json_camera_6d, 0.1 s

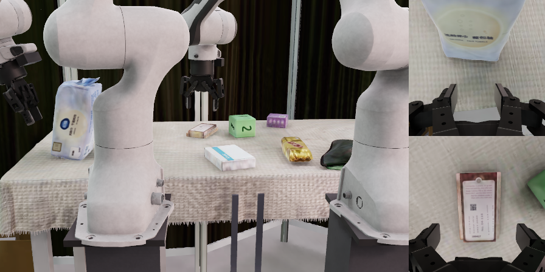R -9 -92 1435, -1 97 25, 92 11 -38, 85. L -471 -53 1213, 37 90 22, -4 26 -97, 43. Camera 375, 0 -97 -26
{"right": {"position": [-0.009, -0.092, 1.435], "rotation": [0.396, -0.222, 0.891, 0.918, 0.110, -0.380], "gripper": 0.085}, "left": {"position": [-0.471, -0.053, 1.213], "rotation": [0.927, -0.350, -0.136, -0.044, 0.258, -0.965], "gripper": 0.043}}

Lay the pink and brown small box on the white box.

{"right": {"position": [-0.005, -0.090, 1.441], "rotation": [0.372, -0.236, 0.898, 0.928, 0.100, -0.359], "gripper": 0.085}, "left": {"position": [-0.472, -0.053, 1.213], "rotation": [0.927, -0.350, -0.135, -0.044, 0.258, -0.965], "gripper": 0.043}}
